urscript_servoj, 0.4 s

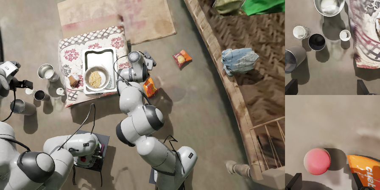R joints 63 46 -36 -106 24 144 58, 582 12 105, 13 -16 -98, -67 -75 3, 74. L joints 18 -28 33 -136 16 111 23, 239 623 411, 0 -1 -100, 31 -95 0, 88. Camera 126 -71 1461, 20 4 -98, 21 -98 0
servoj([1.1023, 0.8022, -0.6236, -1.8423, 0.4110, 2.5138, 1.0154]) # right
rq_move(43) # right
servoj([0.3106, -0.4922, 0.5819, -2.3816, 0.2860, 1.9397, 0.4012]) # left
rq_move(0) # left

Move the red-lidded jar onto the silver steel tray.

servoj([1.0732, 0.8757, -0.5970, -1.7632, 0.4312, 2.5368, 1.0308]) # right
rq_move(41) # right
